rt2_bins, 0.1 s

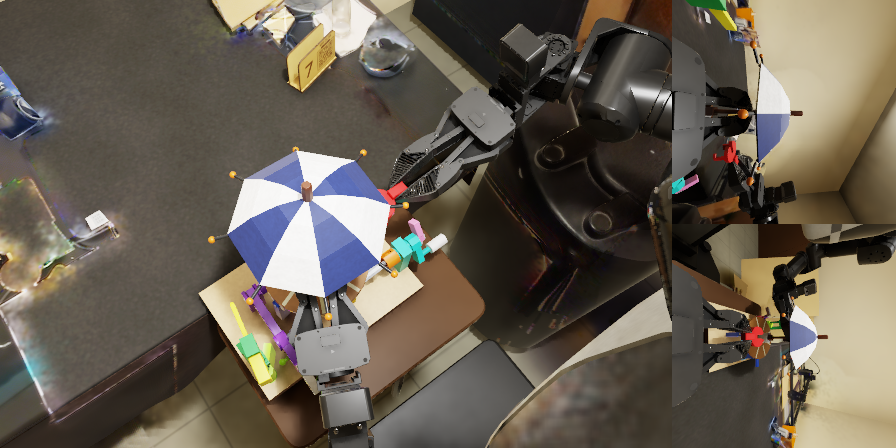R 365 -82 161, -1 96 -27, 100 0 -1, 13. L 367 53 202, 88 -41 24, -42 -91 -1, 8. Camera 134 182 787, 35 -24 -91, -58 -82 0

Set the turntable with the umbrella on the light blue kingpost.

0 128 128 128 128 128 128 255 128 127 125 128 128 128 255
